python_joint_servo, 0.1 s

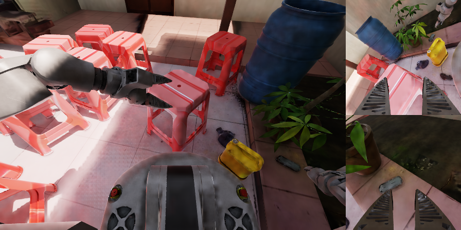R joints -77 -4 49 -109 54 -50 -31, 249 -664 163, 37 -48 -80, -88 -45 -14, 58. L joints 53 72 -1 -145 -21 28 -42, 442 42 522, 43 -69 -58, -82 -3 -57, 90. Base. Head 0 50. Camera 40 26 881, 64 0 -77, 0 -100 0
right.servo_j([-1.336, -0.063, 0.860, -1.903, 0.944, -0.872, -0.535])
right.gripper.move(0.058)
left.servo_j([0.921, 1.248, -0.019, -2.527, -0.363, 0.493, -0.741])
left.gripper.move(0.090)
base.move(0.000, 0.000, 0.000)
head.move(0.000, 0.879)

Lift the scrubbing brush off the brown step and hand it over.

right.gripper.move(0.060)
left.gripper.move(0.089)
base.move(-0.003, -0.009, 0.016)
